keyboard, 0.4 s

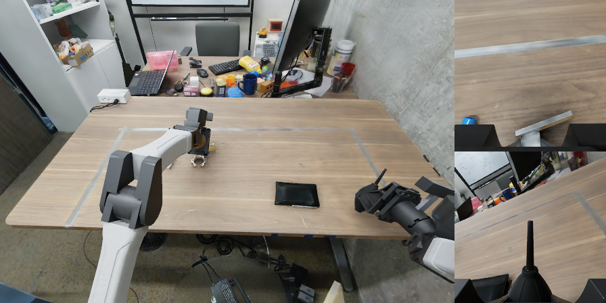R 397 544 331, -13 28 95, 91 42 1, 40. L -108 616 578, 3 74 68, 99 5 -10, 23. Camera 633, 0 72 69, 100 0 0

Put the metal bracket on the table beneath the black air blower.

R> x25 L> d3 r31 s5 i1 x23
